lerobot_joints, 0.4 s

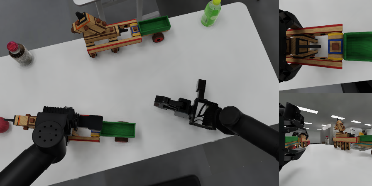R joints -31 -36 70 -62 -124 24 42, 460 -80 80, 50 87 0, 0 0 -100, 49. L joints -58 50 -88 -98 -21 35 -71, 446 269 74, 4 14 -99, -95 30 1, 95. Camera 239 46 1045, 27 -7 -96, -25 -97 0
{"right_j1.pos": -30.6, "right_j2.pos": -35.8, "right_j3.pos": 69.8, "right_j4.pos": -61.5, "right_j5.pos": -123.6, "right_j6.pos": 23.5, "right_j7.pos": 41.7, "right_grip.pos": 46, "left_j1.pos": -58.1, "left_j2.pos": 50.1, "left_j3.pos": -88.4, "left_j4.pos": -97.8, "left_j5.pos": -21.0, "left_j6.pos": 35.3, "left_j7.pos": -71.5, "left_grip.pos": 89}

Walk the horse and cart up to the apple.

{"right_j1.pos": -30.6, "right_j2.pos": -35.8, "right_j3.pos": 69.8, "right_j4.pos": -61.5, "right_j5.pos": -123.6, "right_j6.pos": 23.5, "right_j7.pos": 41.7, "right_grip.pos": 47, "left_j1.pos": -59.3, "left_j2.pos": 53.3, "left_j3.pos": -87.5, "left_j4.pos": -92.5, "left_j5.pos": -19.7, "left_j6.pos": 28.3, "left_j7.pos": -69.8, "left_grip.pos": 51}
